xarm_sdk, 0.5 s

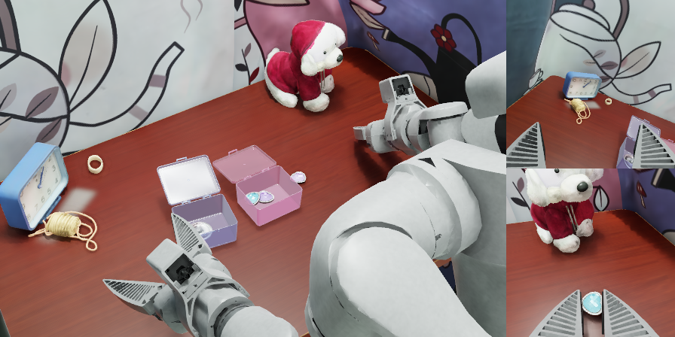R 362 -309 37, 74 -24 -62, -30 -95 0, 25. L 218 257 181, 94 0 -35, 12 -94 33, 119. Base. Camera -455 547 1004, 60 -43 -68, -58 -81 0
right.set_servo_cartesian([362.1, -308.7, 36.5, 179.7, -51.3, -17.4])
right.set_gripper_position(178)
left.set_servo_cartesian([217.9, 256.6, 181.5, 136.4, -61.3, 47.3])
left.set_gripper_position(843)
base.move(0.0, 0.0, 0.0)

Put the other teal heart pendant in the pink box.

right.set_servo_cartesian([355.6, -247.2, 61.2, 180.1, -52.3, -14.0])
right.set_gripper_position(1)
base.move(-0.1, 0.0, 0.0)
